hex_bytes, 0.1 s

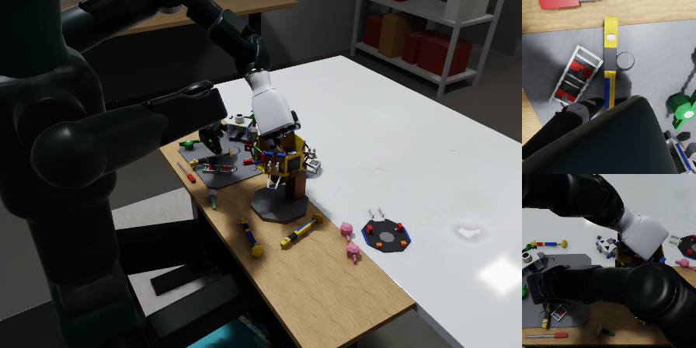R -133 722 1096, 14 99 6, -45 0 89, 10, tips -31 66 212, -23 95 206, -28 67 143, -46 80 131, -69 90 130. L 44 568 893, 25 97 1, 10 -2 -99, 27, tips 7 70 218, 1 117 214, 16 74 153, 34 84 140, 58 94 142. Camera 747, 0 58 81, 100 1 0

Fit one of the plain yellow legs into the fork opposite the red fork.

8038007A6800800800FFF800800800800800800800800800800800800800800800800800800800800800FFF800800800800800800800800800800800800800800800
